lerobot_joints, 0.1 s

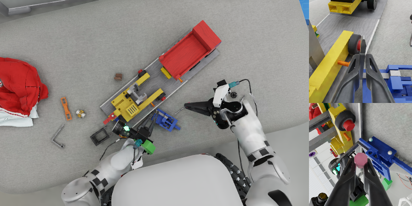R joints -14 -28 17 15 110 -17 51, 258 -119 50, 34 80 -49, -53 -27 -80, 9. L joints -34 21 -80 20 -40 17 -23, 254 -11 57, 70 -69 -18, -71 -71 -5, 8. Camera 204 9 1023, 9 -3 -100, -22 -97 1
{"right_j1.pos": -14.3, "right_j2.pos": -27.6, "right_j3.pos": 16.6, "right_j4.pos": 15.3, "right_j5.pos": 109.6, "right_j6.pos": -17.3, "right_j7.pos": 51.3, "right_grip.pos": 22, "left_j1.pos": -33.6, "left_j2.pos": 21.3, "left_j3.pos": -80.0, "left_j4.pos": 19.7, "left_j5.pos": -39.6, "left_j6.pos": 17.3, "left_j7.pos": -22.9, "left_grip.pos": 19}

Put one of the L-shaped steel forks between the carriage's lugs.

{"right_j1.pos": -14.3, "right_j2.pos": -27.6, "right_j3.pos": 16.6, "right_j4.pos": 15.3, "right_j5.pos": 109.6, "right_j6.pos": -17.3, "right_j7.pos": 51.3, "right_grip.pos": 0, "left_j1.pos": -33.7, "left_j2.pos": 21.3, "left_j3.pos": -80.0, "left_j4.pos": 19.6, "left_j5.pos": -39.6, "left_j6.pos": 17.3, "left_j7.pos": -22.9, "left_grip.pos": 49}
